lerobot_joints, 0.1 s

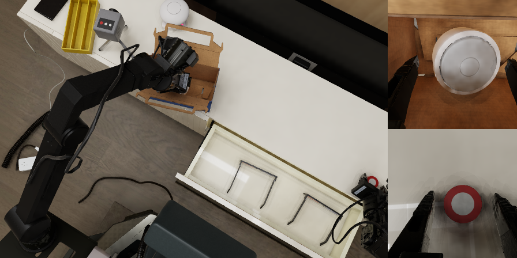R joints -12 119 -72 -29 6 1, 542 -420 12, 73 -6 -68, -8 -100 0, 60. L joints -16 116 -108 36 18 -29, 496 244 83, 33 10 -94, 32 -95 1, 88. Camera 277 43 869, 15 9 -98, 51 -86 0
{"right_j1.pos": -11.8, "right_j2.pos": 119.3, "right_j3.pos": -72.2, "right_j4.pos": -29.2, "right_j5.pos": 5.9, "right_j6.pos": 1.3, "right_grip.pos": 59, "left_j1.pos": -16.4, "left_j2.pos": 116.3, "left_j3.pos": -107.9, "left_j4.pos": 35.9, "left_j5.pos": 18.2, "left_j6.pos": -29.0, "left_grip.pos": 87}

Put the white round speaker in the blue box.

{"right_j1.pos": -11.8, "right_j2.pos": 119.4, "right_j3.pos": -72.0, "right_j4.pos": -29.0, "right_j5.pos": 6.0, "right_j6.pos": 1.2, "right_grip.pos": 59, "left_j1.pos": -18.2, "left_j2.pos": 113.3, "left_j3.pos": -110.8, "left_j4.pos": 42.6, "left_j5.pos": 19.4, "left_j6.pos": -29.8, "left_grip.pos": 86}
